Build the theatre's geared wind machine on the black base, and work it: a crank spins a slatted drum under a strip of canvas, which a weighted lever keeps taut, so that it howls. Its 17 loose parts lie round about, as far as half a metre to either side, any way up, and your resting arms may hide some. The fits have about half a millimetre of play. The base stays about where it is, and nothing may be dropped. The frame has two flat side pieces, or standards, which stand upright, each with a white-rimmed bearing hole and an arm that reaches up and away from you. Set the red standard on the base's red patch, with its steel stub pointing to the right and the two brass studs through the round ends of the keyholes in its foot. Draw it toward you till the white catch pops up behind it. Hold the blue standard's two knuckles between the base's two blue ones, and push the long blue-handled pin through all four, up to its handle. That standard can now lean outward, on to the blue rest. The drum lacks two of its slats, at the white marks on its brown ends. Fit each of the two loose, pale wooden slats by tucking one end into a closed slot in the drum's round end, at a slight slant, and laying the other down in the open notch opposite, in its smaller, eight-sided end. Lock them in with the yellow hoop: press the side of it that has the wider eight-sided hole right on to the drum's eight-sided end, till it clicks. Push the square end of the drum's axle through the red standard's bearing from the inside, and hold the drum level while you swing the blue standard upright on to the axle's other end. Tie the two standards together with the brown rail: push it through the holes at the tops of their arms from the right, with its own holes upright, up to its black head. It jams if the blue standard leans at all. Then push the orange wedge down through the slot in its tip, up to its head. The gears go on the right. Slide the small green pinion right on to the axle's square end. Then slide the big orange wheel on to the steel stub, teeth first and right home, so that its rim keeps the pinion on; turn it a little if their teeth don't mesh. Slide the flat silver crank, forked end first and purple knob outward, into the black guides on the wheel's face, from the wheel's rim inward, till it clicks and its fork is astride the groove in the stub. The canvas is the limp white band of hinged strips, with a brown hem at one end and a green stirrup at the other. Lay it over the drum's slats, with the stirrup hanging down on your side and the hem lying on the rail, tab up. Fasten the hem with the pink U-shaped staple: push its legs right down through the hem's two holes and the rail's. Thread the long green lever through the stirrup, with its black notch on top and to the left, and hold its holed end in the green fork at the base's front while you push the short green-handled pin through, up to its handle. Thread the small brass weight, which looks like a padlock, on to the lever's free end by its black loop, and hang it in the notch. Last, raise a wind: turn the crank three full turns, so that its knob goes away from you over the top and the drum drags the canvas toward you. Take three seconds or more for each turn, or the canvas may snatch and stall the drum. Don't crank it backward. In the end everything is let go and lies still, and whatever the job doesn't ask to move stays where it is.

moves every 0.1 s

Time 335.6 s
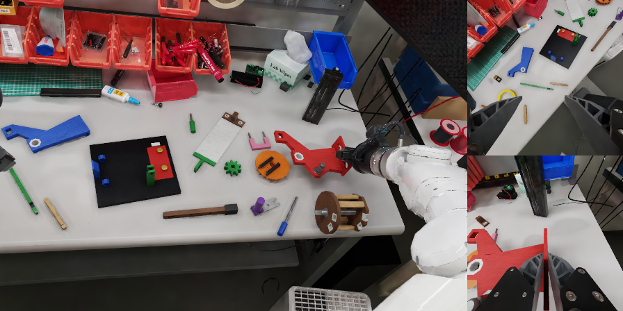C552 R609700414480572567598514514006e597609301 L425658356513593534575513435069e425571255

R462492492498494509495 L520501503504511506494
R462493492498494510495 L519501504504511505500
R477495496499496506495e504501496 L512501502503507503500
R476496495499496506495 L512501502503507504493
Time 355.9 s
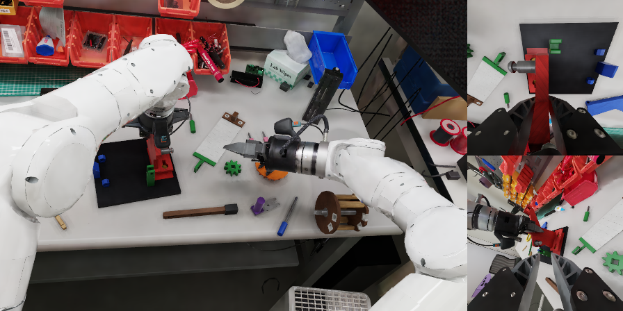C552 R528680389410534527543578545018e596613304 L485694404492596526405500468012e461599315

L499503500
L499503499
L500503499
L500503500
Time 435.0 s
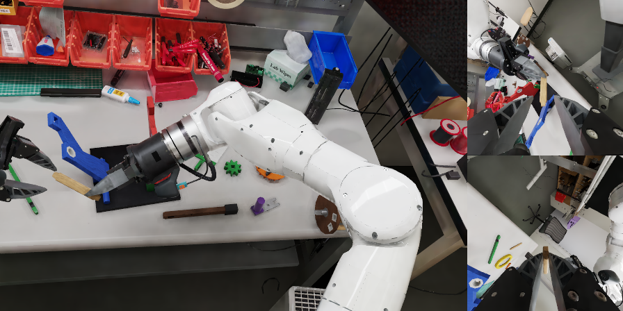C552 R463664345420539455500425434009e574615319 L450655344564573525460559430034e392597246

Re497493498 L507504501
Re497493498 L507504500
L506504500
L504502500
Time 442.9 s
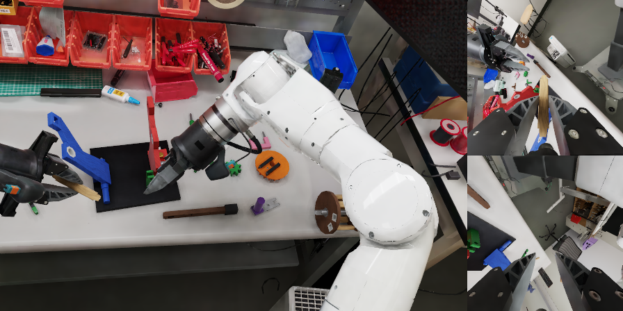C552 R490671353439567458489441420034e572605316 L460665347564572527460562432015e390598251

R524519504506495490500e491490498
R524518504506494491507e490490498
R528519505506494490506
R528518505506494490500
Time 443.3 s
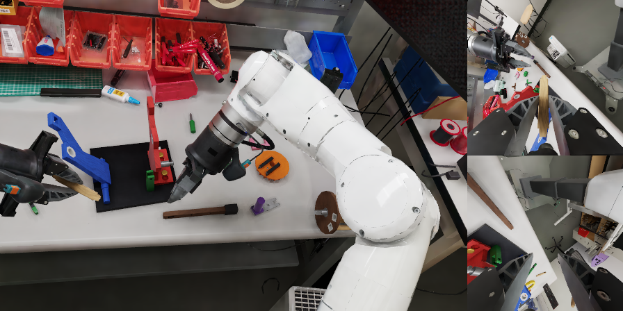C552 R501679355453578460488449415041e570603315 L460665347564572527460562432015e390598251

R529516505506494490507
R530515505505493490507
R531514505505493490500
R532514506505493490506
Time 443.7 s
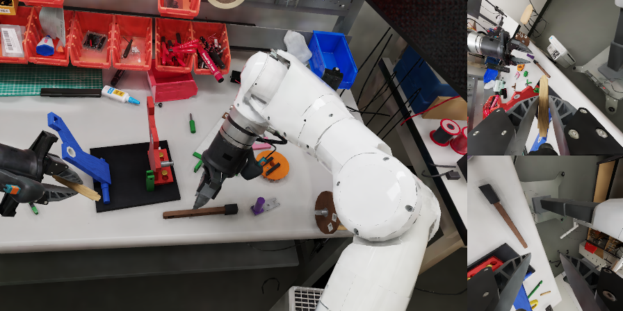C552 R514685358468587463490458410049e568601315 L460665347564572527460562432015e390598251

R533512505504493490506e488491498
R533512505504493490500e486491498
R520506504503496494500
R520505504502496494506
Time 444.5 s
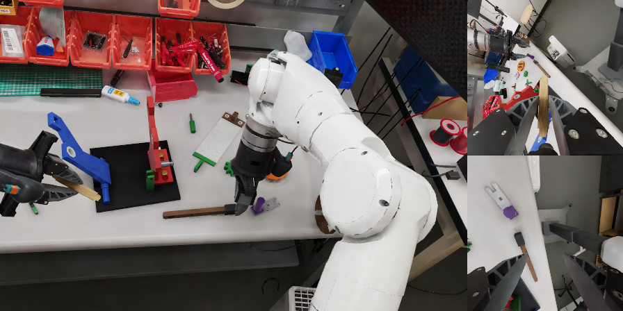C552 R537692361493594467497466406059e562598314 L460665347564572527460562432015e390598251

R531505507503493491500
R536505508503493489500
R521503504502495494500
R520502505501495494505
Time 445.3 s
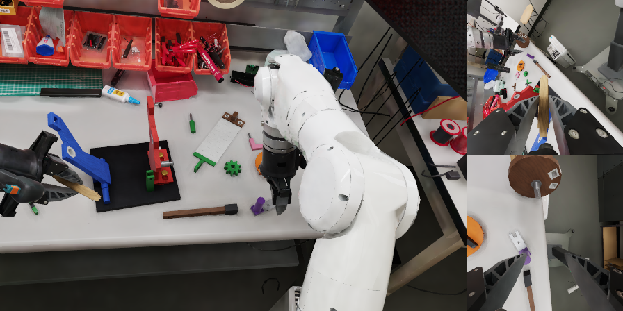C552 R560694366520594472506470405063e555596314 L460665347564572527460562432015e390598251

R529499508502493491500
R535498508501492490500
R534497508500492489500e483502503
R535497509500493489500e480503503
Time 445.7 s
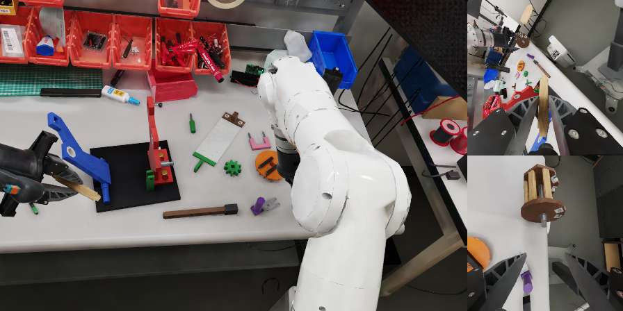C552 R574693369536590476512470405063e552597314 L460665347564572527460562432015e390598251

R534496509500493488500
R534496508499493488500
R533497508499492489500
R530498508499493490500
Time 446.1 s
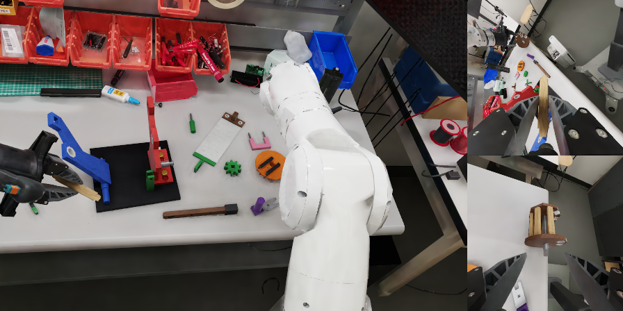C552 R588691373552583480516468407063e548598316 L460665347564572527460562432015e390598251

R516500503499496495500e487504502
R512502503499497495500e486505503
R516500504499496493500
R515502504499496494500
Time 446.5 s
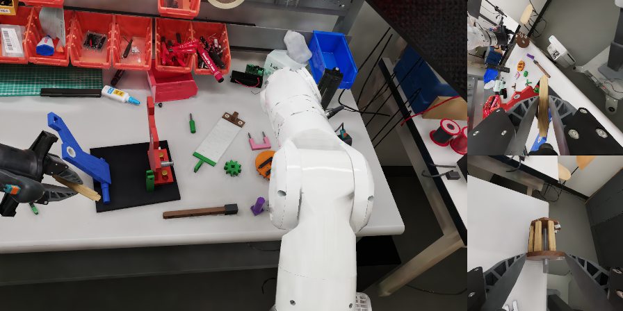C552 R595691375560578482518465408063e545600317 L460665347564572527460562432015e390598251

R512502503499497496500
R508503501499498497500
R506504501499498497500e491505502
R505504502499498498500e489506502
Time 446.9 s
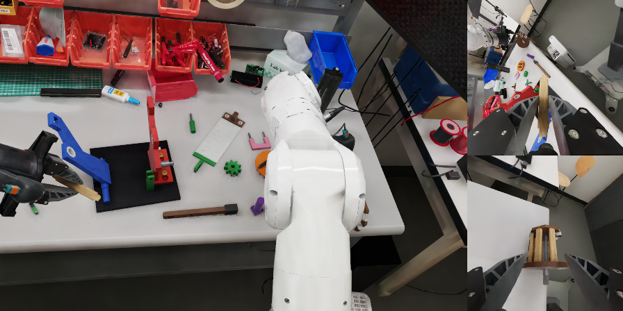C552 R599692375564575483519464409063e543602318 L460665347564572527460562432015e390598251

R505504501499498498500
R506504502500498497500
R506504502499498497500
R504504500
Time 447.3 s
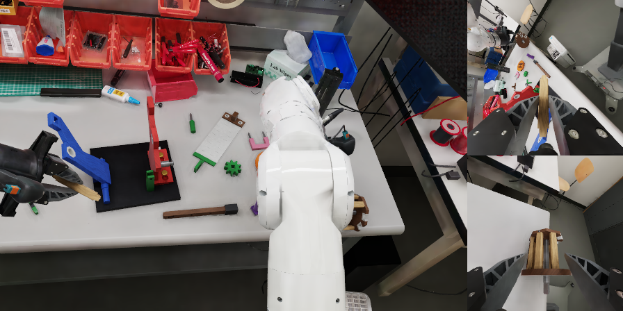C552 R601693376567573484520462409063e541603319 L460665347564572527460562432015e390598251

R501502500
hold
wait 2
R501504499
R504507498501500499500
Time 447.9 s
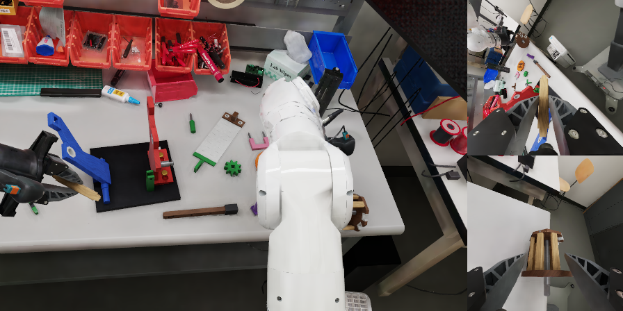C552 R602694376567573485520463409063e542604319 L460665347564572527460562432015e390598251

R506510495
R506510495
R505508496
R505506497
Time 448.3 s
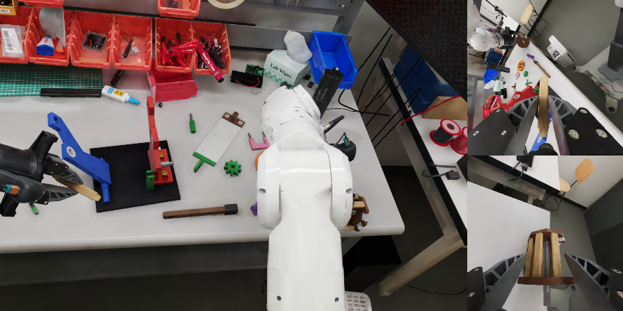C552 R604697375567572485520463409063e542604319 L460665347564572527460562432015e390598251

R505506497
R505507498
R504505498
R504505498
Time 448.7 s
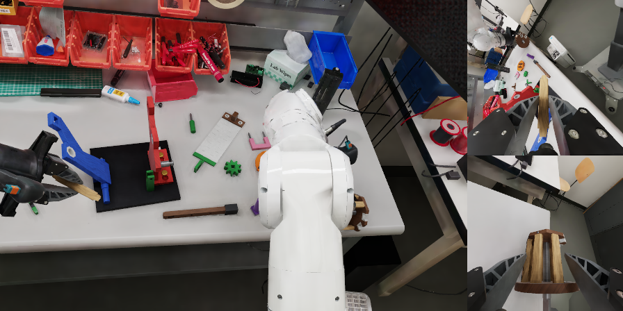C552 R606699375567572485520463409063e542605320 L460665347564572527460562432015e390598251

R504505498
R503504497
R502502498
hold
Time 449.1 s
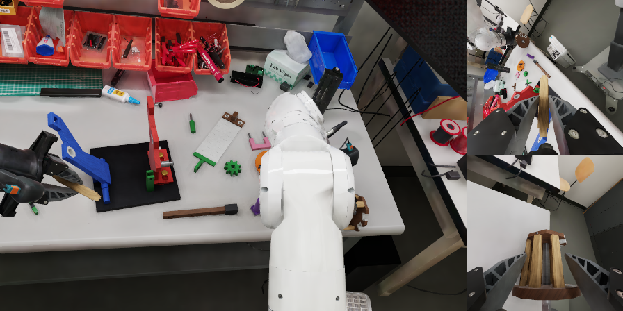C552 R607699374567572485519463409063e543605320 L460665347564572527460562432015e390598251

hold
hold
R500501500500500500460
R500501500500500500460
R500501500500500500460
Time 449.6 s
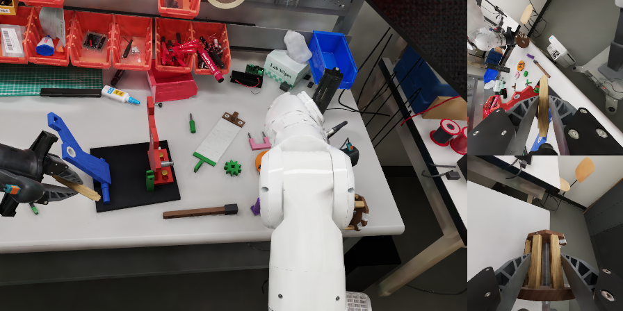C552 R607700374567572485519463409046e543605320 L460665347564572527460562432015e390598251

R500501500500500500460
R500501500500500500460
R500501500500500500460
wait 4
R499496500 L499499501498498499490
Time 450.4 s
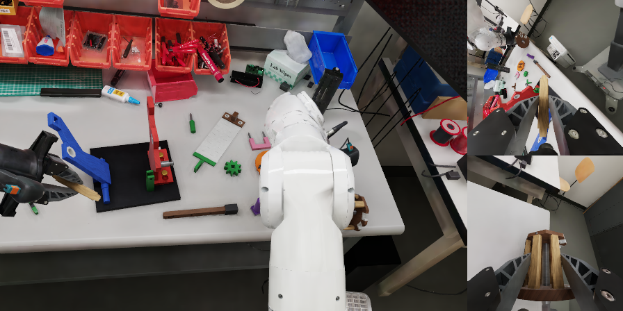C552 R607700374568572485519463409046e543605320 L460665347565571527461561431015e390598251

R499491500 L498497502496495498490
R496484498502501500490 L497496504495492498490
R492479497504502500490 L496496504494490497490
R484477496508504501490 L496496504492488496490
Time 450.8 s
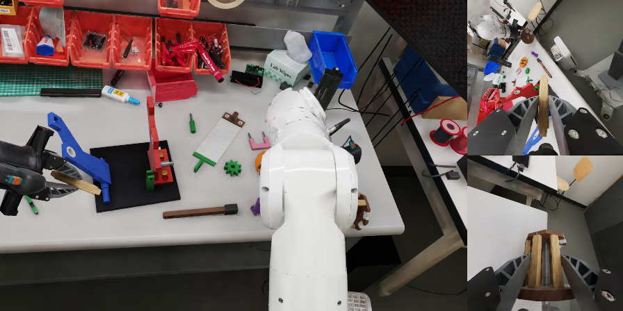C552 R605695373567573485517466407046e542601317 L459663348565571529472557422015e391596250

R479476495511505502490 L495495504491486495490
R473477493513507503490 L495495504491485495490
R468479492514508504490 L495496504491486496490
R477485495510505503490 L498498501494492498490
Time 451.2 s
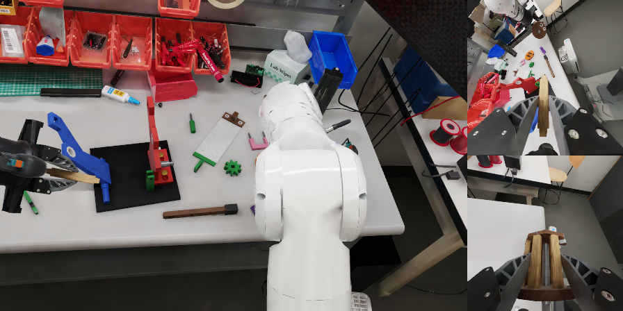C552 R594688370562578492508483402046e537591308 L458661350563570533492548412015e394594249

R477486494509505504490 L498498501495492497490
R471486492510507506490 L497497503493489496490
R473486494509506505490 L497497502494491497490
R474485495508506506490 L498497502494491497490
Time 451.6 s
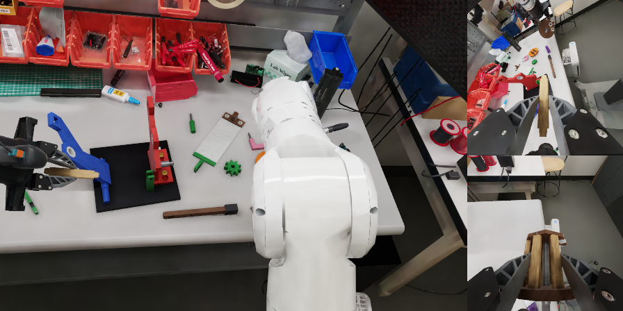C552 R584685366555583496500495400046e536584301 L457660350563570535506540408015e395592248

R469486493508507508490e505482478 L497497503493489496490
R471487494507506508490e507484479 L497497503494490497490
R469488493506506510490 L497497502494490497490
R467487492506507511490 L498496502493489496490
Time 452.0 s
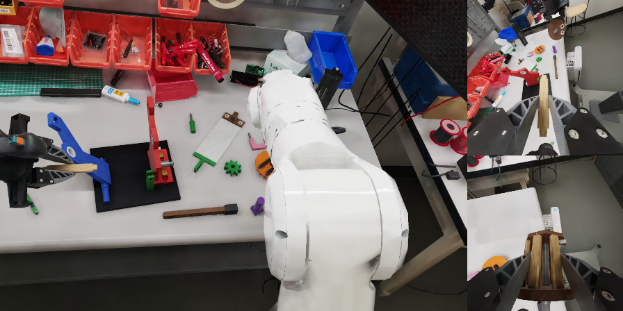C552 R572681364544590499490504401046e537579294 L456659351561570537522530407015e397590247

R471488494506505510490 L498497502494491497490
R471488494505505511490 L497497503494491497490
R467489493504506513490 L497496504493489496490
R472489495503504511490 L497496504494490497490
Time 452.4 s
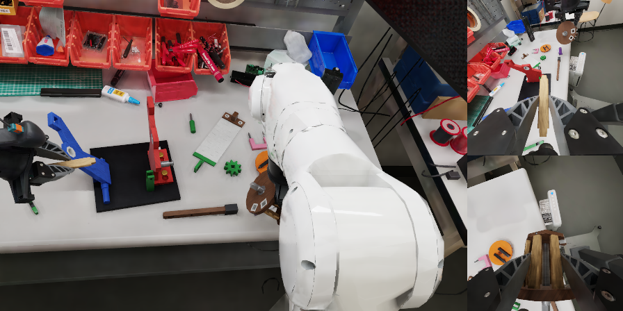C552 R560677361529596502481508402046e540575287 L456657352559571539537519409015e398589246

R472490495502504512490 L498496503494490497490
R467490494502505515490 L497496503493488496490
R473492496502503512490 L497497503495491497490
R473492496500503513490 L498496503494491497490
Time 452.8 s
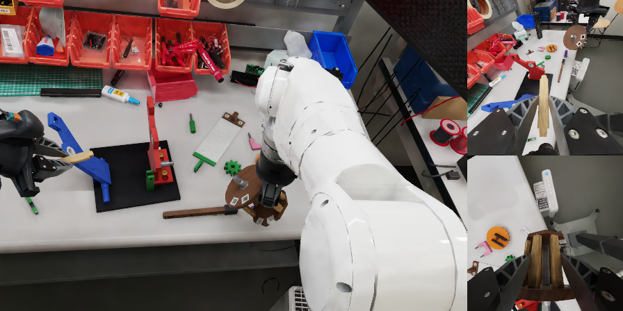C552 R549675359512599502474505403046e545573283 L455656353557571541550508414015e400587246

R466492495499504516490 L497495504492487496490
R475492498500503512490 L497496504495491497490
R475492498499502512490 L497496503495491497490
R467492496498503517490 L497495504492487496490
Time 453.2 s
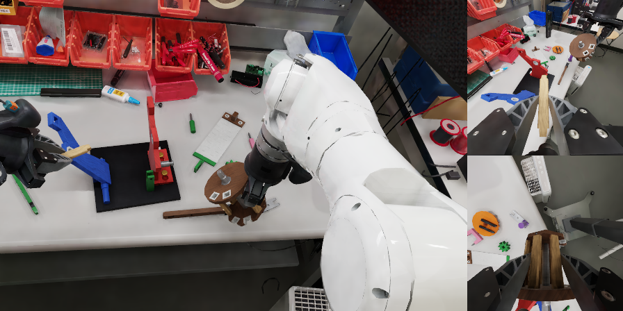C552 R537673357493600500469498405046e550572283 L454655354555572542564497423015e402585246

R462492497496503520490 L497494505492487496490
R464493497495503520490 L497495504493489496490e504497502
R465495498494503519490e515506512 L496496504495491497490e502498501
R466495498494503519490e514508513 L498495504496493498490
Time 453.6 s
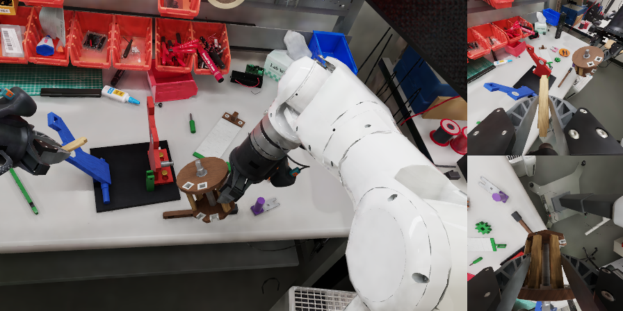C552 R523671356466594494467482407046e557574286 L453653356553573543574486434015e404583246

R467496499493503518490 L498497502498496499490
R468496499492502519490 L499499502
R469497499491502519490
R470497500491503518490
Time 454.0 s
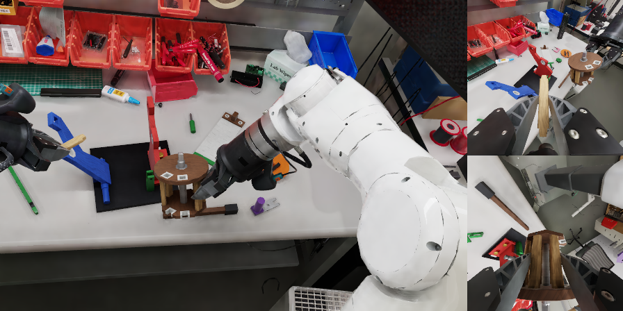C552 R510670356443581486470464412046e563579294 L453652356552573544575485436015e405582246

R470497500490503518490
R470497500490503517490
R472499500489504517490
R472498500489504517490e519525521
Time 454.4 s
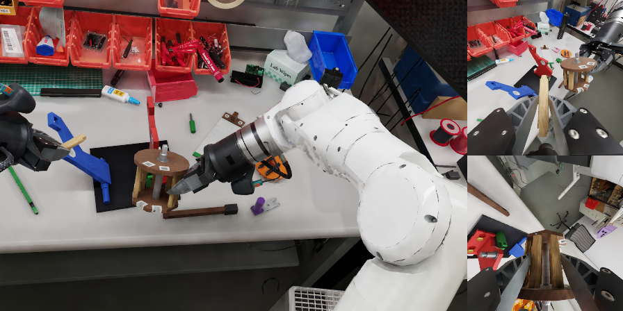C552 R499670356425563479476445420046e568587302 L453652356552573544575485436015e405582246

R473499501488504517490e520527521
R473498502488505517490
R475499502487505516490
R475499502487505515490
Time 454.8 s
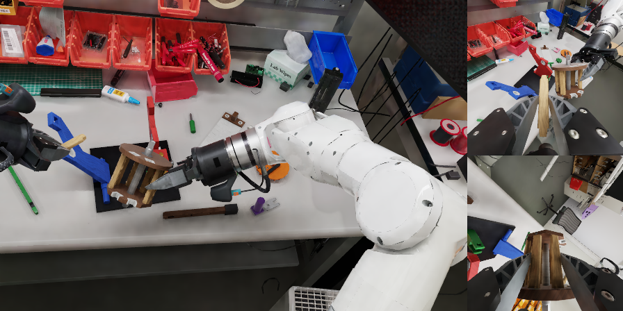C552 R488670357412541476485428432046e573597310 L453652356552573544575485436015e405582246

R475500502487505515490
R476500502487505514490e510530515
R477501502486506514490e510531514
R477499504486507514490
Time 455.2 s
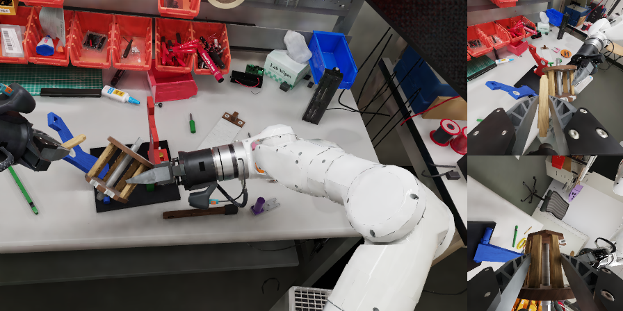C552 R479670358404518479495414448046e576608316 L453652356552573544575485436015e405582246

R479501503486505512490
R482501502487504510490
R485500502490503508490e504521507
R488500501493503506490e505518504
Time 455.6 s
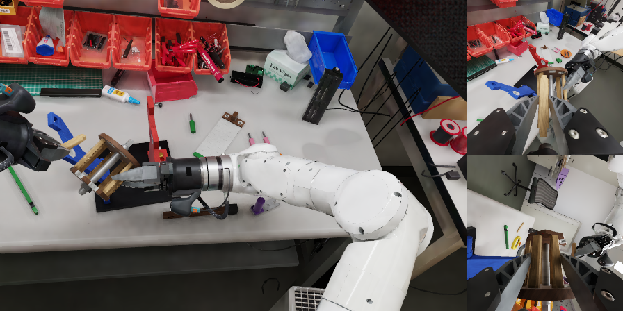C552 R472672359402504483503407463046e576617320 L453652356552573544575485436015e405582246

R491498503494503506490
R492497502494503505490
R492498501495502505490
R492498500495502505490
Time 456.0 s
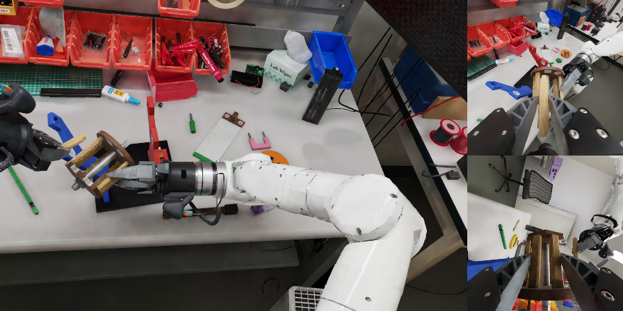C552 R470672360401497487507405471046e576621321 L453652356552573544575485436015e405582246

R491498501495502505490
R493497501496501504490
R496497500e503506500
R498496501e504503499
